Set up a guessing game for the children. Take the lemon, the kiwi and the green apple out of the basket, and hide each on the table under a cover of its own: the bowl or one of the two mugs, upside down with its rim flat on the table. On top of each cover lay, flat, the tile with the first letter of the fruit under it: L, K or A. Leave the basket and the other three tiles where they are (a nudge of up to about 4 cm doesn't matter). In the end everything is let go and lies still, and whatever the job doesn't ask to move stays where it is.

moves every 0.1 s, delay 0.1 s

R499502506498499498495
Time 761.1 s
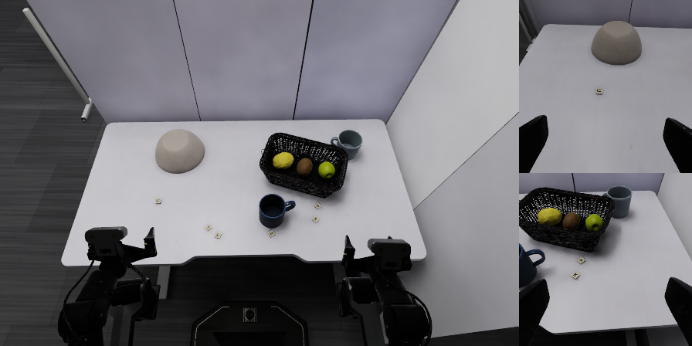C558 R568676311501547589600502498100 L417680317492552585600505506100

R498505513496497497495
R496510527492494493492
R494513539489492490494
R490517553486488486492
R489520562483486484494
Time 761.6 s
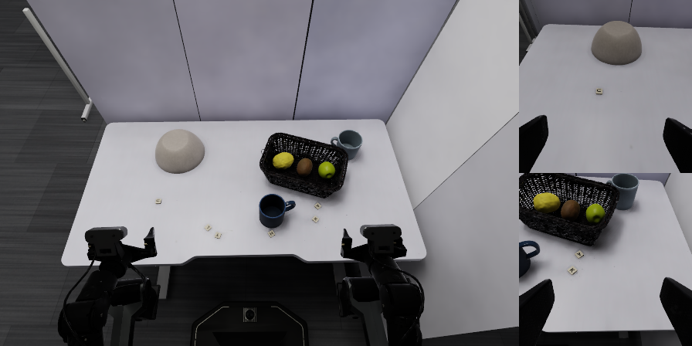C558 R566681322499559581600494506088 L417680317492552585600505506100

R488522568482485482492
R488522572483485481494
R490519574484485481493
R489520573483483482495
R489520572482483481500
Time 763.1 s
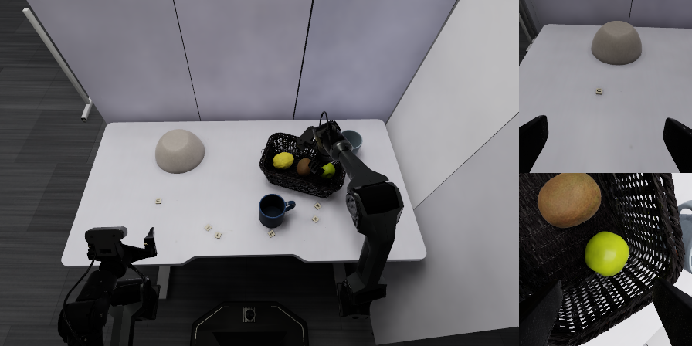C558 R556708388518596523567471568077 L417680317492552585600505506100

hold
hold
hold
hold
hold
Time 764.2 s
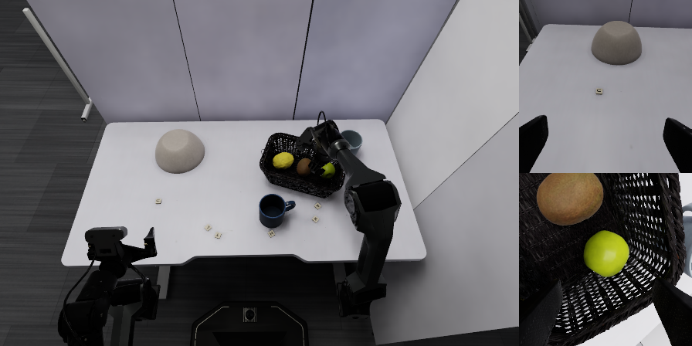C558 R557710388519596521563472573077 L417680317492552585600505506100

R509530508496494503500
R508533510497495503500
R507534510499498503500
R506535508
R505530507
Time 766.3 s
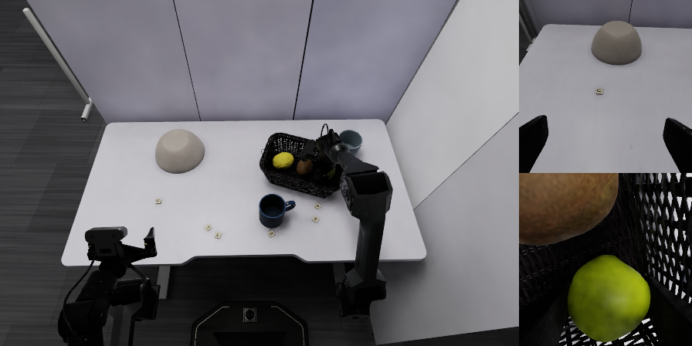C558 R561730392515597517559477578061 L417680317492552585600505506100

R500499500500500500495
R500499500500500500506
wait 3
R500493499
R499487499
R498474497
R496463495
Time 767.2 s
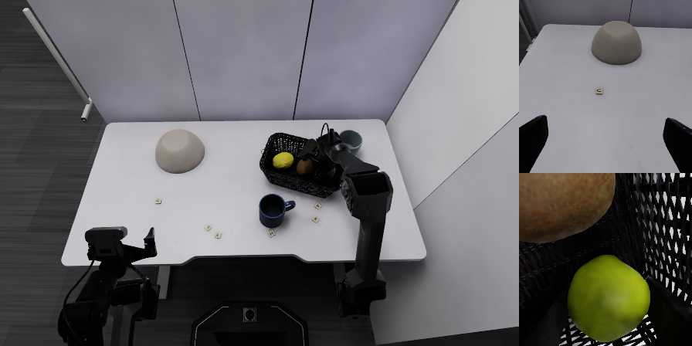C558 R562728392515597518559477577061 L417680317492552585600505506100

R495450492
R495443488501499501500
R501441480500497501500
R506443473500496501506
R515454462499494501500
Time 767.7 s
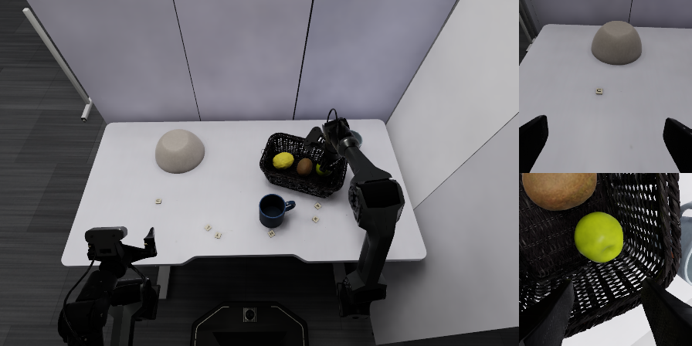C558 R562705387515597520557475578056 L417680317492552585600505506100

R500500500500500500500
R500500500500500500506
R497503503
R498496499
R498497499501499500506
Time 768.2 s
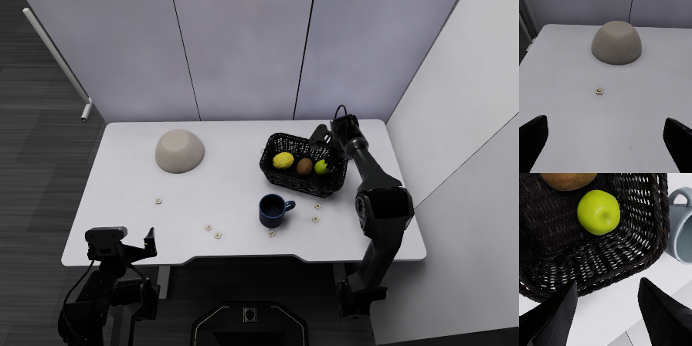C558 R564700385515597520557475578052 L417680317492552585600505506100

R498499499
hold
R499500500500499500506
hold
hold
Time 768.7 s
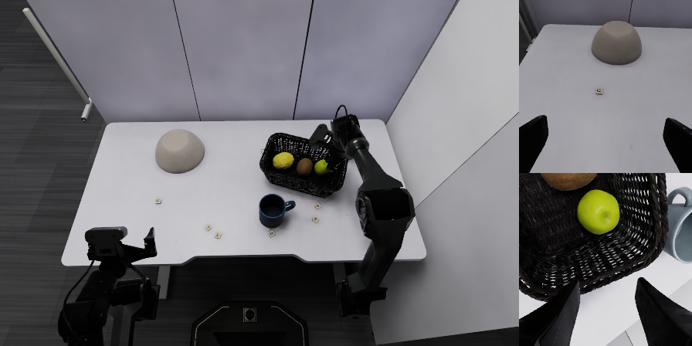C558 R564700384515597520557475578046 L417680317492552585600505506100

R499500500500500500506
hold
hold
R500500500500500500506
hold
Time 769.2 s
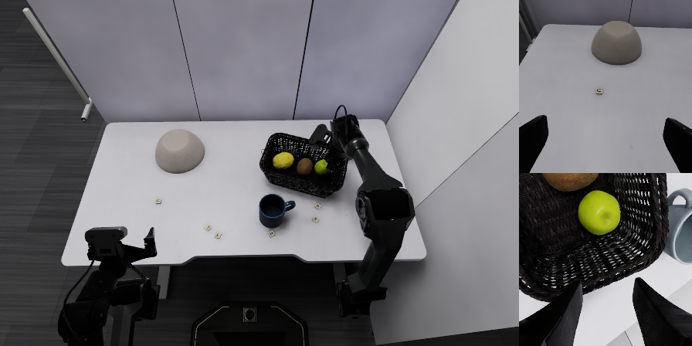C558 R564700384515597520557475578041 L417680317492552585600505506100

hold
R500500500500500500506
hold
hold
R500500500500500500506
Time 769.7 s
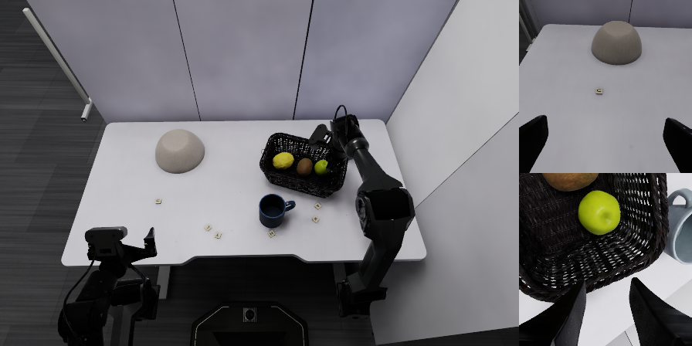C558 R564700384515597520557475578036 L417680317492552585600505506100

hold
hold
R500500500500500500506
hold
hold
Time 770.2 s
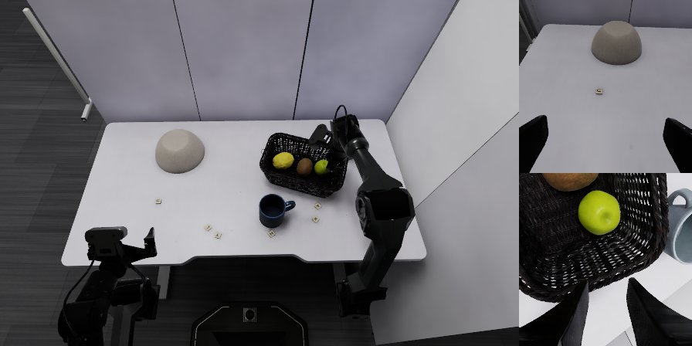C558 R564700384515597520557475578031 L417680317492552585600505506100

R500500500500500500506
hold
hold
R500500500500500500506
hold
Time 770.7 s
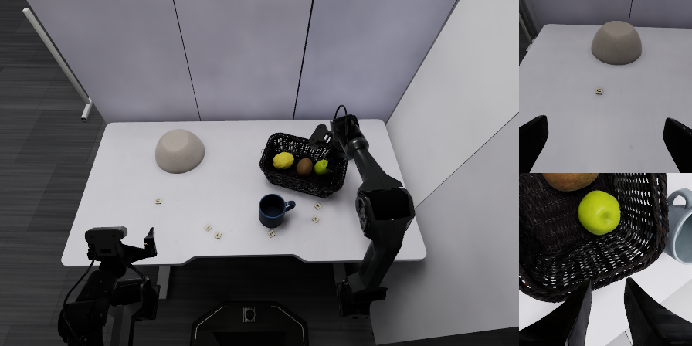C558 R564700384515597520557475578026 L417680317492552585600505506100

hold
R500500500500500500506
hold
hold
R500500500500500500506
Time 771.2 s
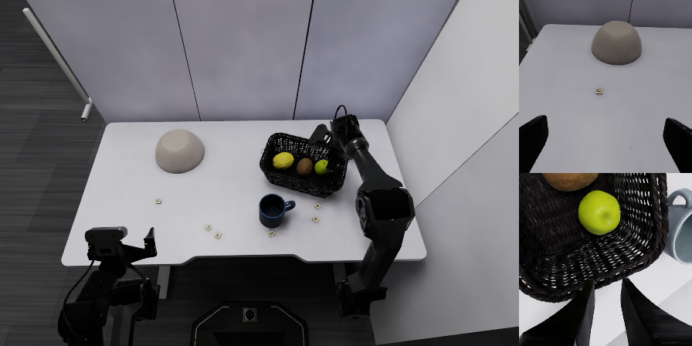C558 R564700384515597520557475578021 L417680317492552585600505506100

hold
hold
R500500500500500500506
hold
hold
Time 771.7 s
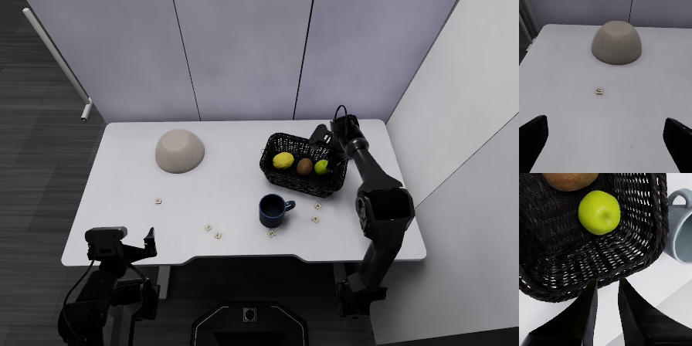C558 R564700384515597520557475578016 L417680317492552585600505506100

R500500500500500500506
hold
hold
R500500500500500500506
hold
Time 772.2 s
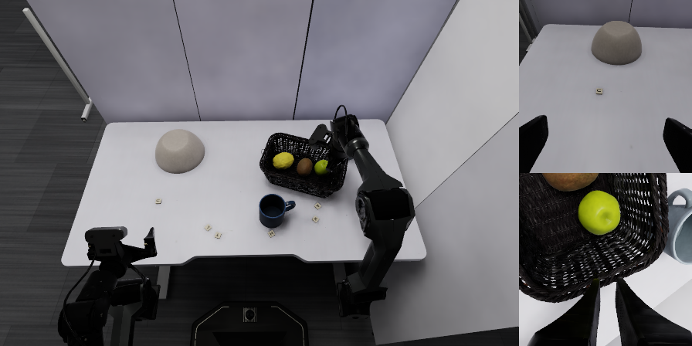C558 R564700384515597520557475578012 L417680317492552585600505506100

hold
R500500500500500500506
hold
hold
R500500500500500500506
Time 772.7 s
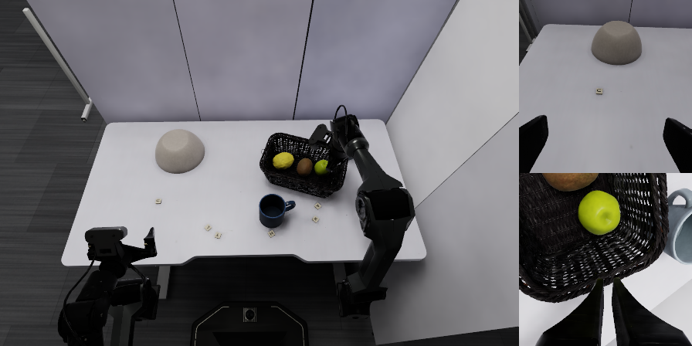C558 R564700384515597520557475578006 L417680317492552585600505506100

hold
hold
R500500500500500500506
hold
hold
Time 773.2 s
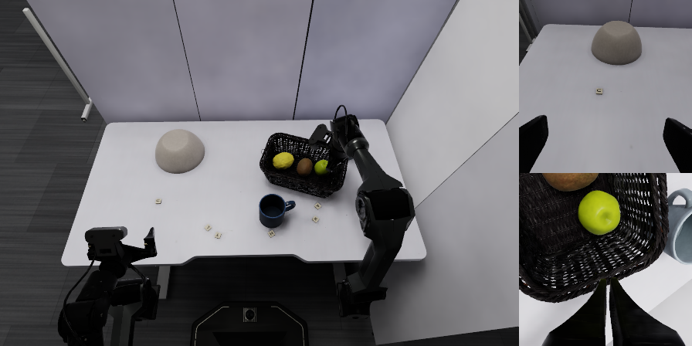C558 R564700384515597520557475578001 L417680317492552585600505506100

R500500500500500500506
hold
R499500501501503501514
R499501501501507502511
R498502502503514504516
R497503503505519505510
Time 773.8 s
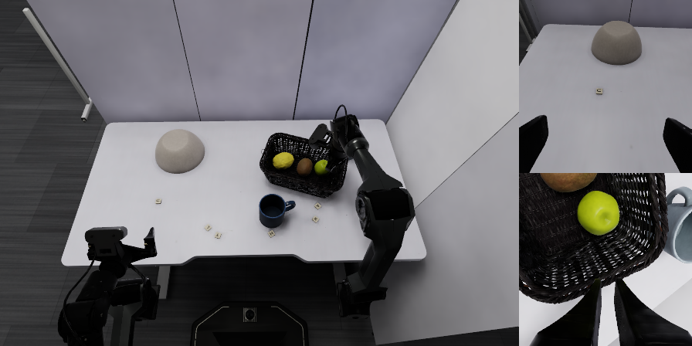C558 R564700384515597521560475576013 L417680317492552585600505506100

R496504504507526507516
R495505504508530509512
R495505505508533509517
R495505505508534509512
R495506505508534510517
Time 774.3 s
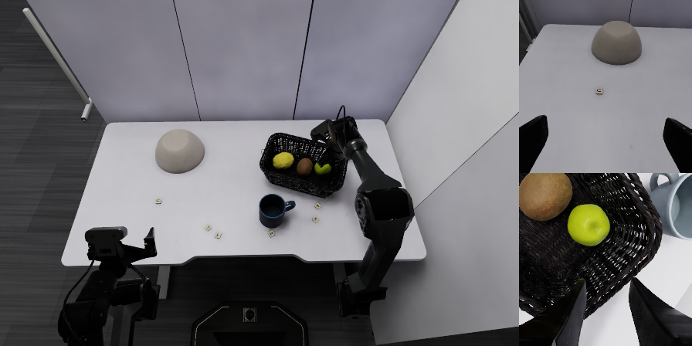C558 R563701387514596525585475546038 L417680317492552585600505506100

R496507505508534509512
R496508505508534509516
R496508506508534509512
R496509506508534509515
R497509505508534509510
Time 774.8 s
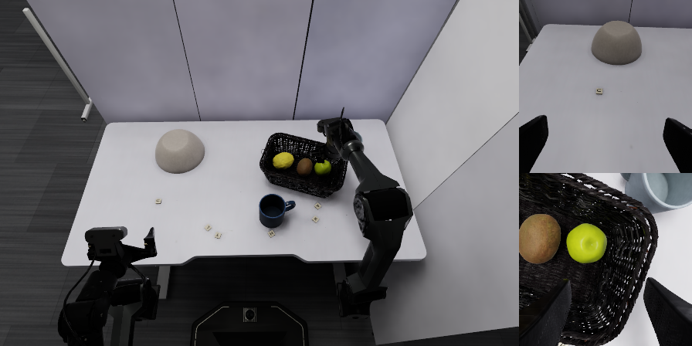C558 R561701390516594530599486493067 L417680317492552585600505506100

R497510505507534509509
R497510505507534509505
R497510505507534508500
R497509505507534508500
R497509505507534508500
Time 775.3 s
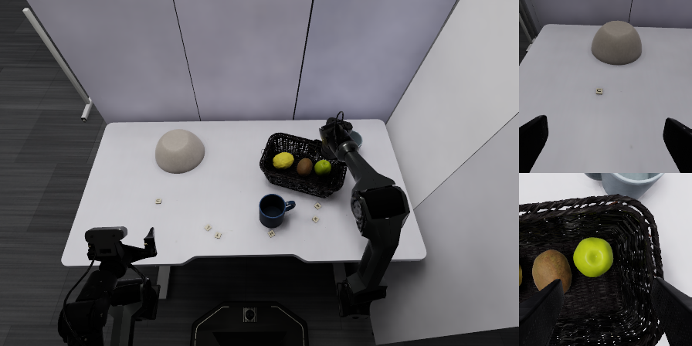C558 R560703392520593532585500447075 L417680317492552585600505506100

R497509506508534509500
R497507506508530508500
R497506506507527507500
R498506505505520505500
R499505504503515503500
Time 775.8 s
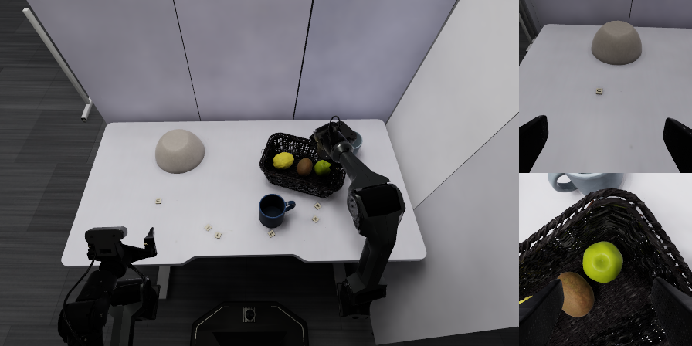C558 R560705393524592532556515418075 L417680317492552585600505506100

R500503504502508501500
R501503504501504500500
R501503503
R501503503
R501502503
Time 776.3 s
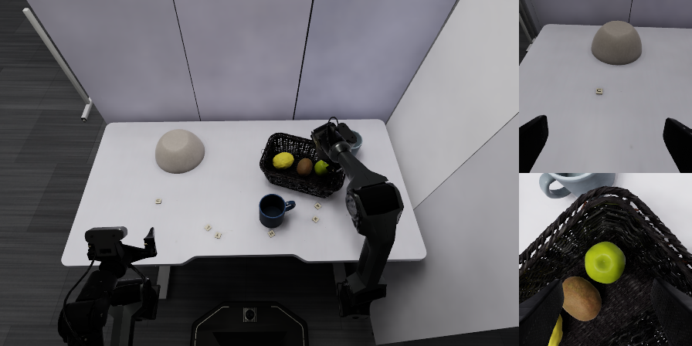C558 R560705393524591532550517415075 L417680317492552585600505506100

R501502503
R501502502
hold
hold
hold
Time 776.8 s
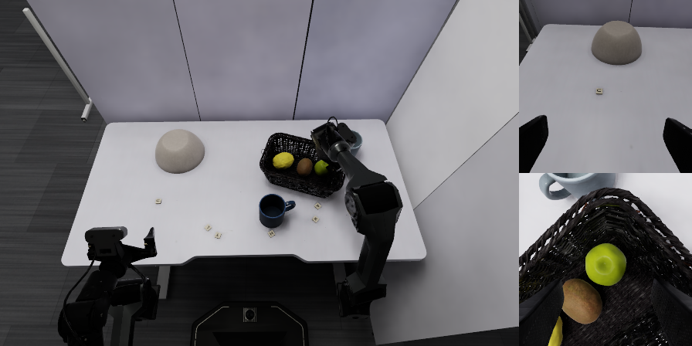C558 R560706394525591532550516415075 L417680317492552585600505506100

hold
R500504502499498499500
R500509503499497499500
R500519506498494498500
R500526508498493497500
R501534507497493497500
R502538506497494498500
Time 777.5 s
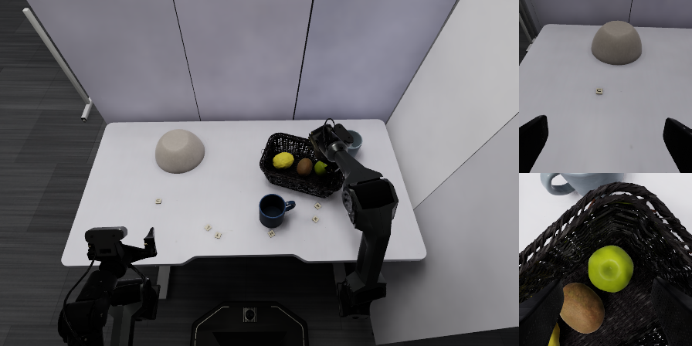C558 R560713397525591532555514417075 L417680317492552585600505506100

R502538504498496499500
R503537504
R504530503
R505525502
R505517500
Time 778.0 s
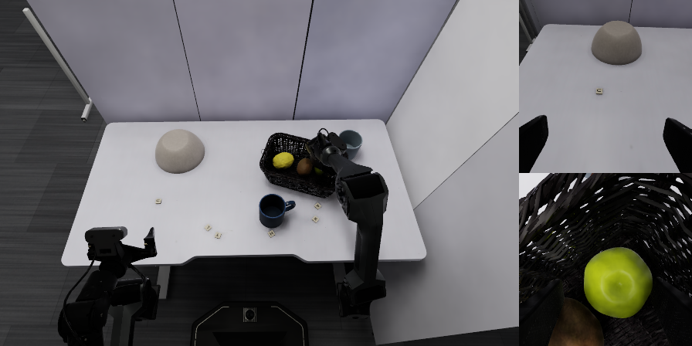C558 R559727399525591532559513420075 L417680317492552585600505506100

R504511499
R504506498
R504505496
R504504496
R504504496
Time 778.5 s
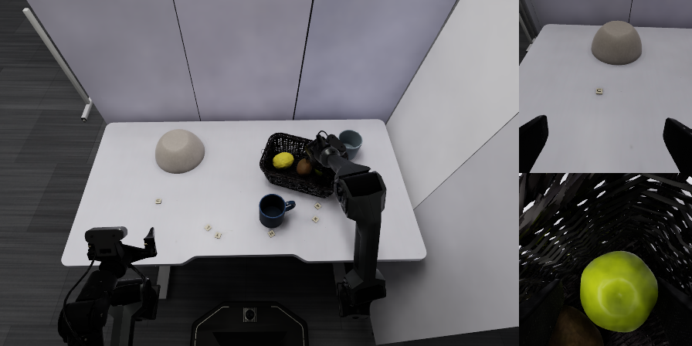C558 R560728400524591533558513420075 L417680317492552585600505506100

R504504496499501499495
R503503497499501499495
R502502498499501500492
R501501499499500500492
R501500499500500500492
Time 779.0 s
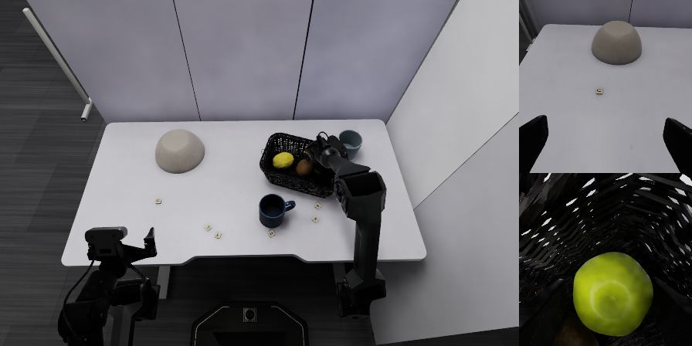C558 R561729399525591532558512419065 L417680317492552585600505506100

R500500499500500500492
R500500499500500500492
R499499500500500500492
R499499501500500500492
R499499501500500500492
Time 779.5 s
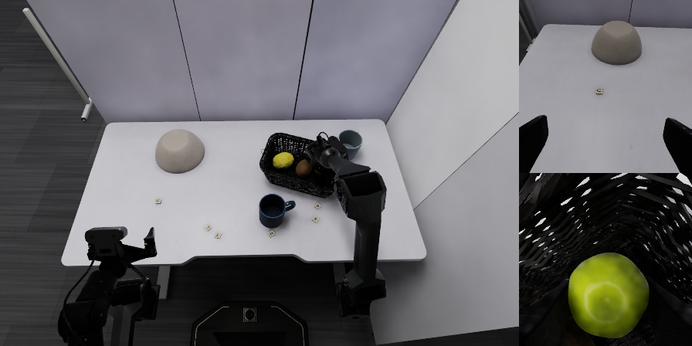C558 R561730399525591532558512419058 L417680317492552585600505506100

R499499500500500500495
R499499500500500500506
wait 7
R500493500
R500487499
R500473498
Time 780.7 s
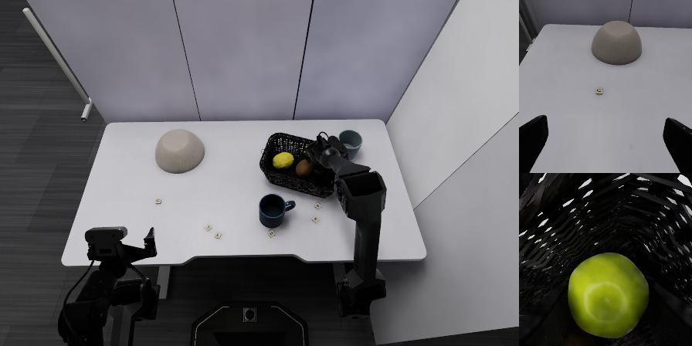C558 R561729399525591532557512419057 L417680317492552585600505506100

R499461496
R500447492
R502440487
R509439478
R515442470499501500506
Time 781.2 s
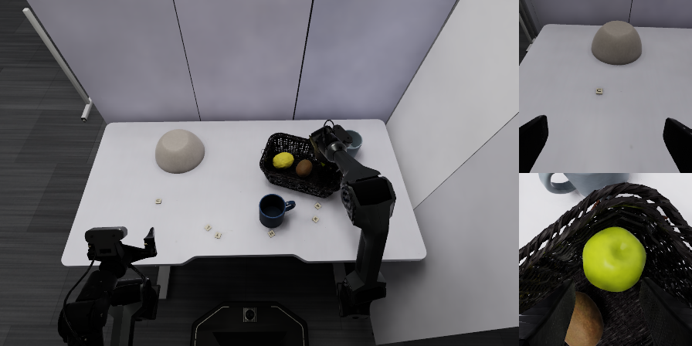C558 R561709396525591533557513419054 L417680317492552585600505506100

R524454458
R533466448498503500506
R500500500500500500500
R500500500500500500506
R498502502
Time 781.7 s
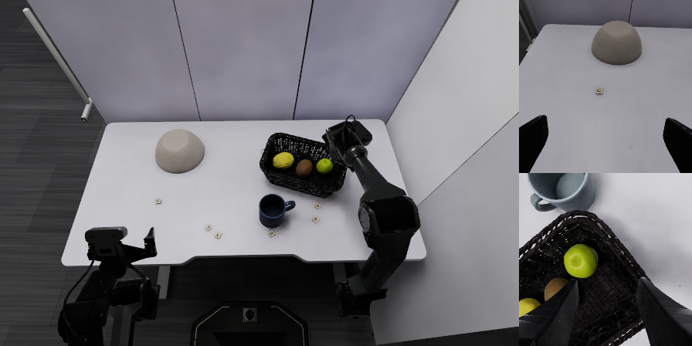C558 R566697388525591532556513418048 L417680317492552585600505506100

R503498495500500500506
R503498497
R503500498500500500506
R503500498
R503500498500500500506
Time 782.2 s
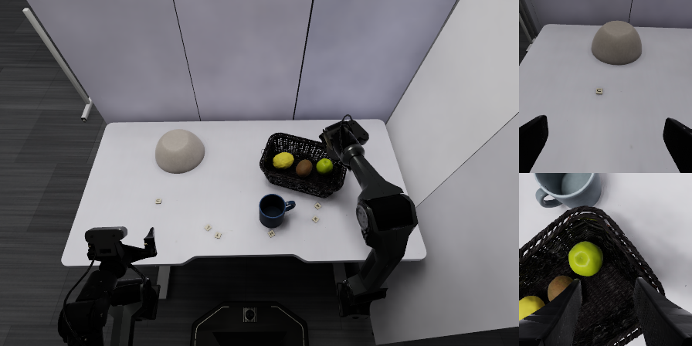C558 R566696387525591533556513419044 L417680317492552585600505506100

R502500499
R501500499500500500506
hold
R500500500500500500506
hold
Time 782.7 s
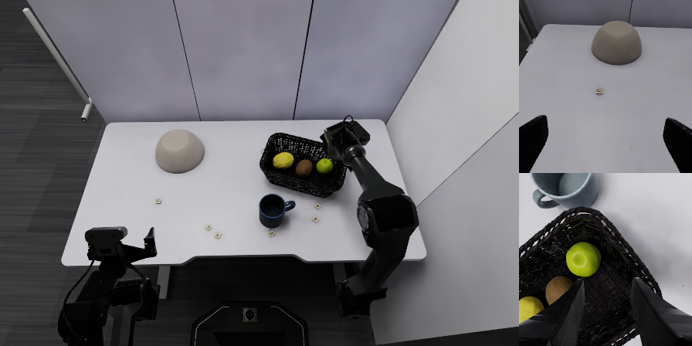C558 R566696386526591532556513418038 L417680317492552585600505506100

R500500501500500500506
hold
R500500501500500500506
hold
R499500500500500500506
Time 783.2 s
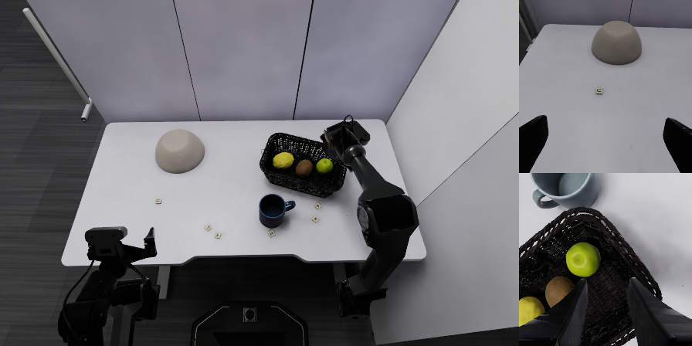C558 R567696386526591532556513418033 L417680317492552585600505506100

hold
R499500500500500500506
hold
R500500500500500500506
hold
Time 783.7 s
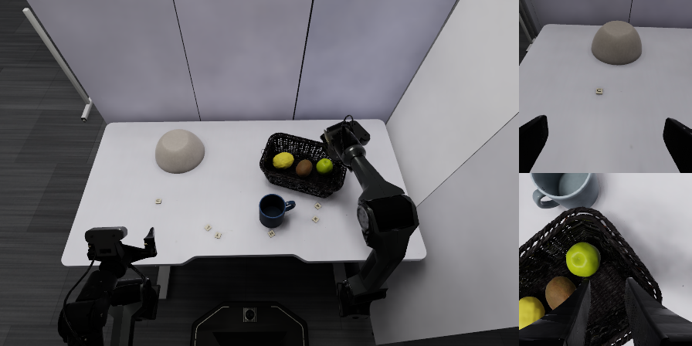C558 R567696386526591532556513418028 L417680317492552585600505506100

R499500500500500500506
hold
R500500500500500500506
hold
R500500500500500500506
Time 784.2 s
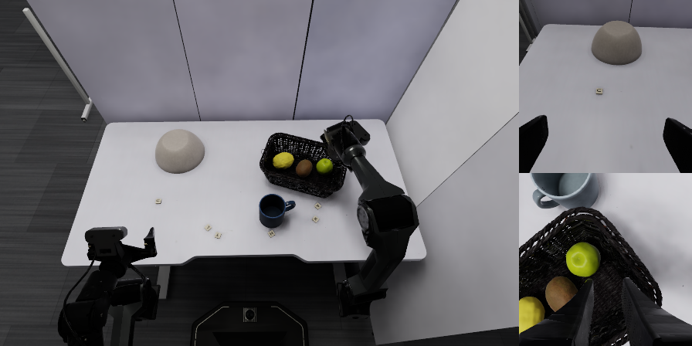C558 R567696386526591532556513418022 L417680317492552585600505506100

hold
R500500500500500500506
hold
R500500500500500500506
hold
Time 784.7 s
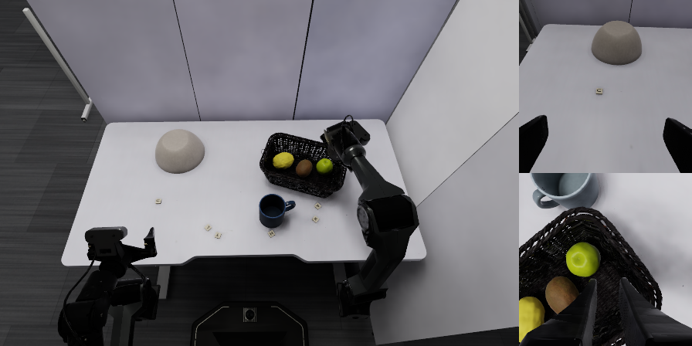C558 R567696386526591532556513418017 L417680317492552585600505506100

R500500500500500500506
hold
R500500500500500500506
hold
R500500500500500500506
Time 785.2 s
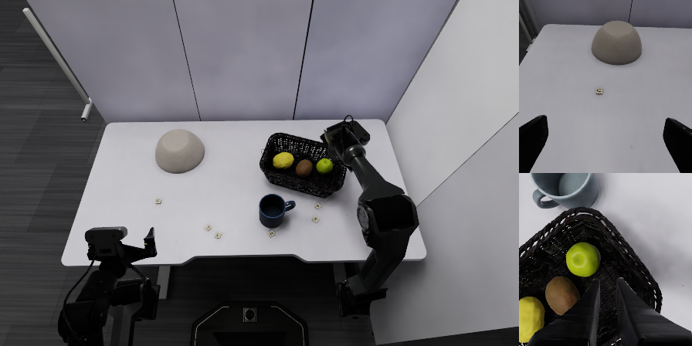C558 R567696386526591532556513418012 L417680317492552585600505506100

hold
R500500500500500500506
hold
R500500500500500500506
hold
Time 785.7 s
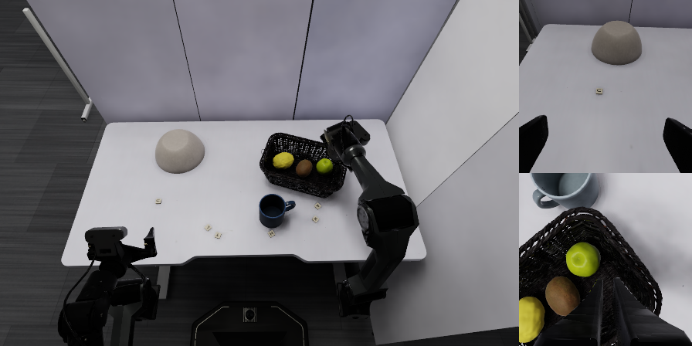C558 R567696386526591532556513418006 L417680317492552585600505506100

R500500500500500500506
hold
R500500500500500500506
hold
R500500500500500500506
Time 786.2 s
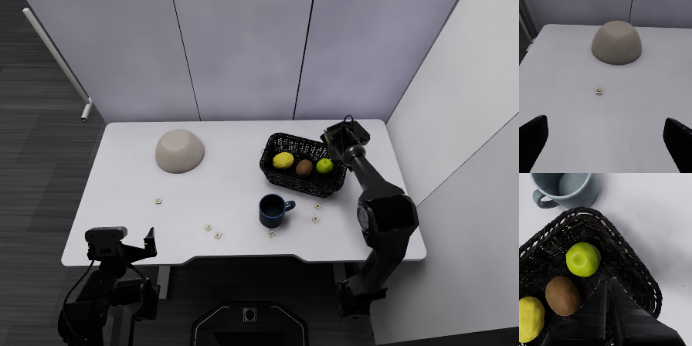C558 R567696386526591532556513418001 L417680317492552585600505506100

hold
R500500500500500500506
hold
R497503504499497500540
R494506507497495500540
R488513514493489499540
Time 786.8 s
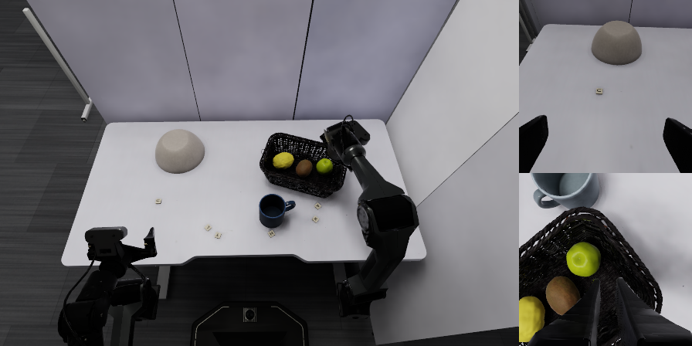C558 R566696387525591533558513419031 L417680317492552585600505506100

R484519518490484499540
R483523519487481498527
R482524518486480498511
R485520514488483498500
R488516510491487499500
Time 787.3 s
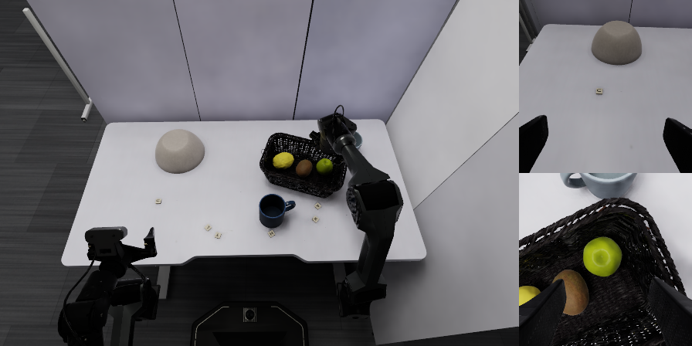C558 R559704397519595525575503434071 L417680317492552585600505506100

R493510504494493499500
R496505500496496500500
R498503498497498500500
R499502498
R500503498
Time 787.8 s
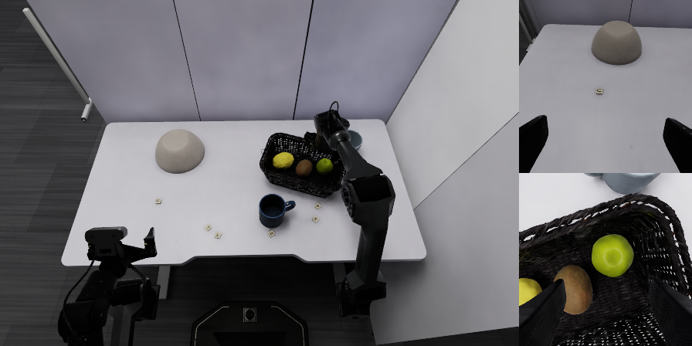C558 R557706398517596523579500439071 L417680317492552585600505506100

R500503498
R500502498
hold
hold
hold
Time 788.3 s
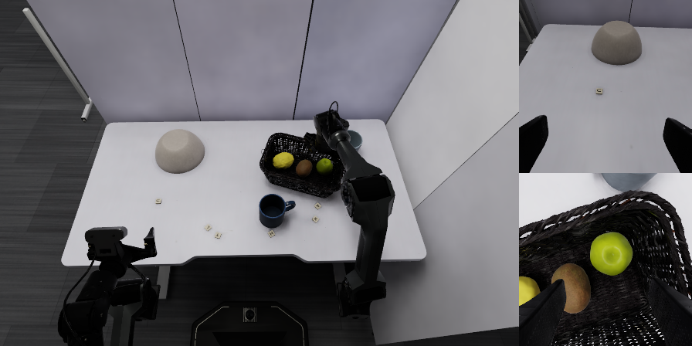C558 R557707397517596521579499439071 L417680317492552585600505506100

hold
R500503501500503500500
R501506501499506500500
R502513501498512500500
R502519501497518500500
R503524502497519499500
R505526502497518499500
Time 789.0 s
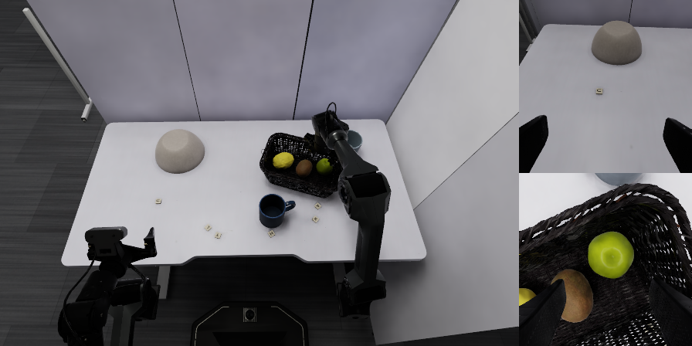C558 R558711398519597516571498430071 L417680317492552585600505506100

R507528503498513499500
R508529503499509499500
R509530504501504499500
R510531505502502499500
R512529505
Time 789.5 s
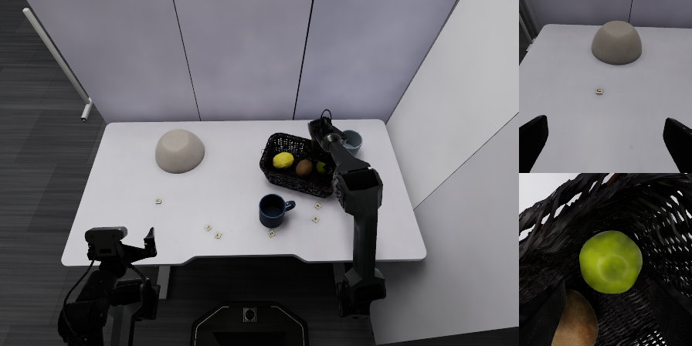C558 R559725398521597510561494421071 L417680317492552585600505506100

R511526505
R510518504
R508511503
R507506502
R506503501
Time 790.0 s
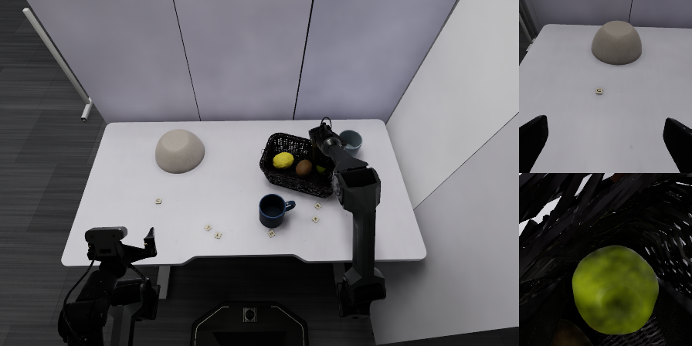C558 R561732399521597510561495421071 L417680317492552585600505506100

R506502500
R505502500
R505502500501502499492
R504501501501501499492
R503500501500501499485
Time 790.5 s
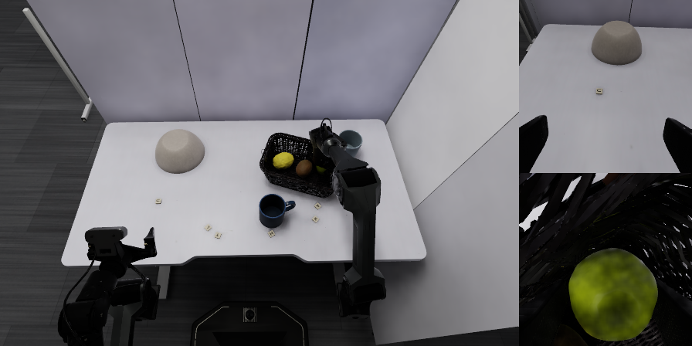C558 R562732399522597510560495420064 L417680317492552585600505506100

R502500500500500500485
R500500500500500500485
R500500500500500500485
R500500500500500500485
R500500500500500500492
